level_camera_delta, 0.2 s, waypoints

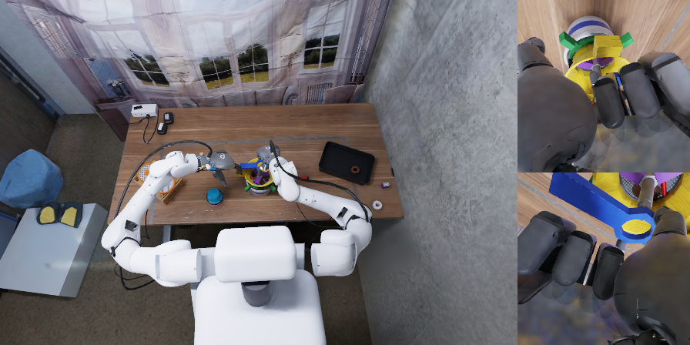R 2 1119 615, -1 100 1, 1 1 -100, 48, tips -55 -140 232, -53 -201 234, -17 -148 130, 6 -146 128, 25 -145 122. L -132 1139 559, 1 100 0, 65 -1 76, 69, tips -88 127 220, -89 210 219, -37 148 124, -17 150 123, 3 155 118. Camera 1335, -1 89 46, 100 1 0

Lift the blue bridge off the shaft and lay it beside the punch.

R511500507500502501452i500500500r500500500 L507495503501504501470t504508500i504490501
